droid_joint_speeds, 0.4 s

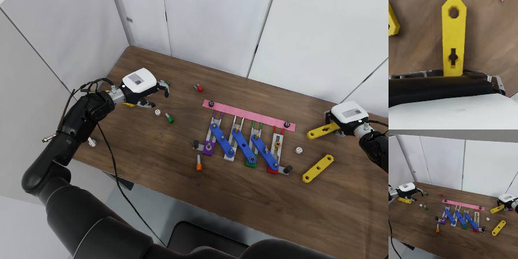R joints -69 -43 113 37 0 0 -18, 592 -281 34, 0 -1 -100, 78 63 0, 29, tips -46 133 169, -43 177 166, -39 122 101, -55 121 97, -76 122 92. L joints -14 61 -12 9 24 -25 -13, 446 354 132, 12 -34 -93, 73 -60 32, 44, tips 30 126 178, 28 186 176, 27 120 107, 46 120 106, 67 124 106. Camera 56 99 807, 42 13 -90, 31 -95 0

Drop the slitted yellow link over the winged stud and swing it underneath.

[-0.23, -0.01, 0.18, -0.50, -0.61, -0.35, -0.32, 0.86, 0.000, 0.000, 0.000, 0.000, 0.000, 0.000, 0.000, 0.000, 0.000, 0.000, 0.000, 0.000, 0.000, 0.000, 0.000, 0.00, 0.00, 0.00, 0.00, 0.00, 0.00, 0.00, 0.54, 0.000, 0.000, 0.000, 0.000, 0.000, 0.000, 0.000, 0.000, 0.000, 0.000, 0.000, 0.000, 0.000, 0.000, 0.000]
